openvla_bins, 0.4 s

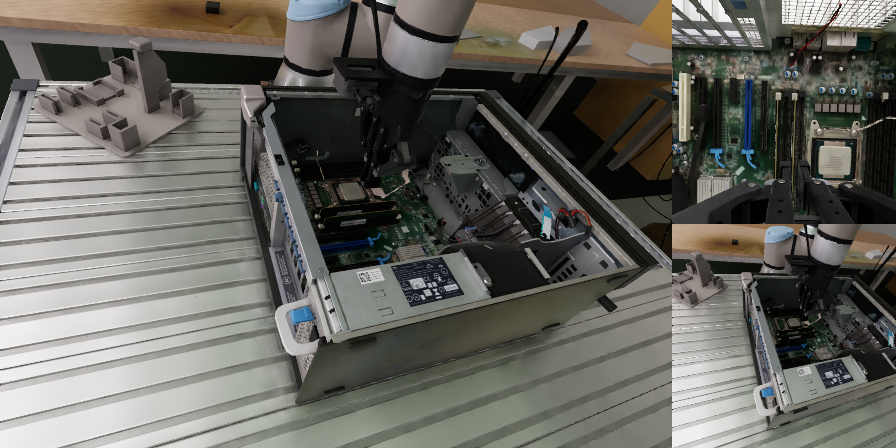R 54 -72 553, -19 66 73, -31 -75 59, 11. Camera 470, 20 -65 -73

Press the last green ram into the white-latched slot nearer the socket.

166 89 117 127 128 128 176
